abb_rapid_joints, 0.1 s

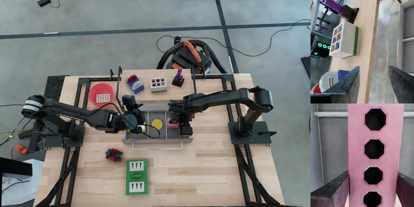R joints -8 99 67 -51 -1 -7, 44 -134 81, -1 15 -99, 100 -2 -1, 48. L joints -8 86 59 -18 -47 19, 74 70 212, 65 -56 -51, -68 -14 -72, 33. Camera -291 -10 1029, 43 2 -90, -2 -100 -3
T_ROB_R: MoveAbsJ [-7.7,98.8,67.2,-50.9,-0.9,-7.0], vmax, fine, tool0;
T_ROB_R: g_MoveTo 47.9;
T_ROB_L: MoveAbsJ [-7.8,85.9,58.7,-18.5,-46.7,18.7], vmax, fine, tool0;
T_ROB_L: g_MoveTo 33.2;

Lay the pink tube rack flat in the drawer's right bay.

T_ROB_R: MoveAbsJ [-8.0,100.7,64.0,-46.7,-0.6,-8.0], vmax, fine, tool0;
T_ROB_R: g_MoveTo 5.2;
T_ROB_L: MoveAbsJ [-2.0,80.0,53.5,-14.3,-39.6,15.5], vmax, fine, tool0;
T_ROB_L: g_MoveTo 32.4;
